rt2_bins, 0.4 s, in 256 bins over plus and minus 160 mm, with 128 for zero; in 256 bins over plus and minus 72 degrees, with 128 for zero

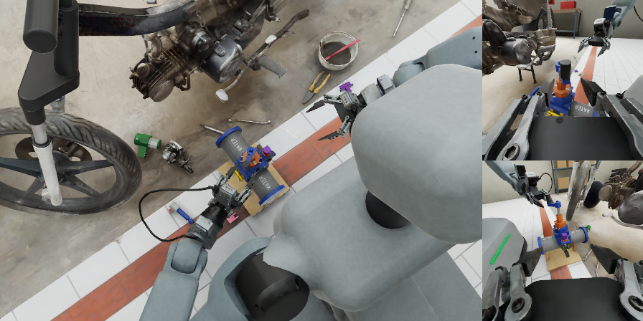R 260 -155 298, 20 90 -38, 97 -23 -4, 93. L 250 87 321, 43 -86 -26, -89 -45 2, 51. Camera 48 229 1376, 21 -13 -97, -53 -84 0

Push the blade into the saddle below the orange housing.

0 116 72 112 110 145 76 75 117 182 127 131 129 120 24
